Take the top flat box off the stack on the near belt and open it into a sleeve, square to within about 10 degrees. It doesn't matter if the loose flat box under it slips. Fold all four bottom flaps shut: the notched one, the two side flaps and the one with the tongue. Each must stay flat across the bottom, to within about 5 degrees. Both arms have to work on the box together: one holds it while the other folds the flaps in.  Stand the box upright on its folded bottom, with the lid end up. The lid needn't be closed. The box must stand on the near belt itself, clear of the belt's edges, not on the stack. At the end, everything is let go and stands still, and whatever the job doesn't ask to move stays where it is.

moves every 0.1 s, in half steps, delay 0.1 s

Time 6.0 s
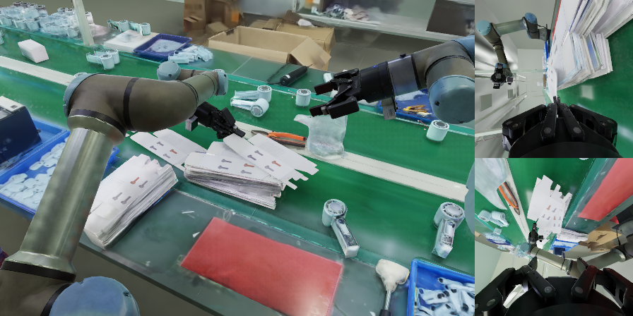C540 R537604422417548529471507405087 L501663471581519444487598514001

L495504488500500500518
L492506477500500500506
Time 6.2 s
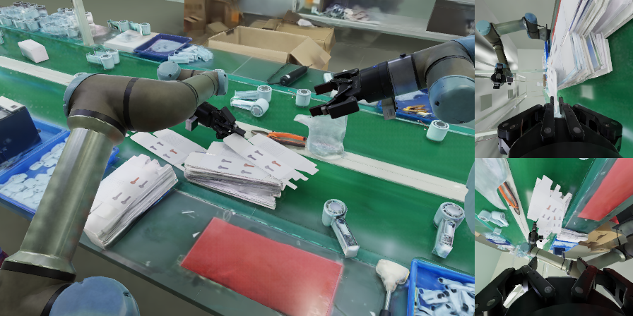C540 R537604422417548529471507405087 L501664471581519444487598514017

L488504471
L490498477
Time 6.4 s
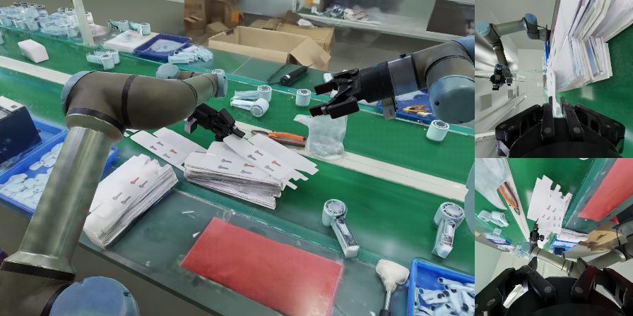C540 R537604422417548529471507405087 L500664469581518444487598513020

L493496485500500500480
L498496494500500500480
